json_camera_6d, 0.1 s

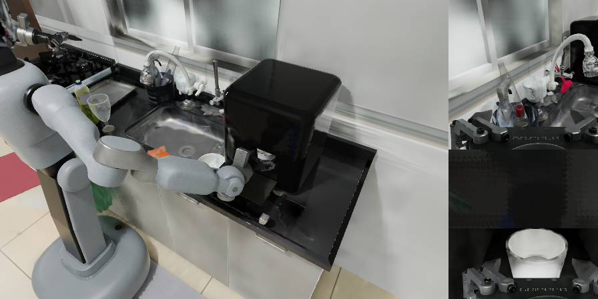R 163 19 1145, 52 -27 81, 84 36 -42, 92. L -683 -492 1356, 96 13 23, 6 72 -69, 102. Camera 989, -1 -74 -67
{"right": {"position": [0.163, 0.019, 1.145], "rotation": [0.175, -0.893, -0.415, 0.835, 0.358, -0.417], "gripper": 0.092}, "left": {"position": [-0.683, -0.492, 1.356], "rotation": [0.260, -0.675, -0.690, 0.063, 0.725, -0.686], "gripper": 0.102}}

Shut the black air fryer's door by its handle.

{"right": {"position": [0.146, 0.034, 1.123], "rotation": [0.175, -0.890, -0.420, 0.833, 0.361, -0.418], "gripper": 0.093}, "left": {"position": [-0.683, -0.492, 1.356], "rotation": [0.259, -0.675, -0.690, 0.061, 0.725, -0.686], "gripper": 0.102}}
